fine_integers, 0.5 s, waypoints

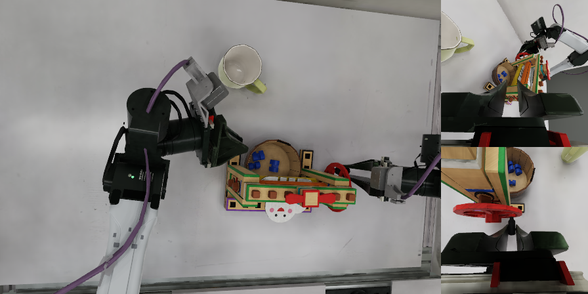R 368 -201 83, 3 81 -58, 100 -1 3, 17. L 434 84 178, 18 -96 -21, -58 -27 77, 22. Camera 449 208 702, -5 -17 -98, 4 -99 16
36826,-20054,8299,-16553,-16657,-8807,1663,43433,8392,17821,17670,-4339,6155,2200

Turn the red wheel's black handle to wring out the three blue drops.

36620,-19969,7921,-16551,-16367,-8546,120,43378,8370,17716,17660,-4331,6137,2302
